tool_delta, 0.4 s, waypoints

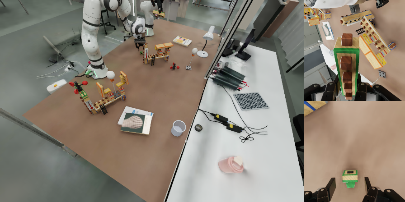R -80 812 1362, 0 100 -2, -100 0 7, 58. L 112 440 1437, 10 60 -79, 37 72 59, 32. Camera 860, 5 80 60, 100 -6 0

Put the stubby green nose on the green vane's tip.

R496498529500498500499 L499500500500500500468
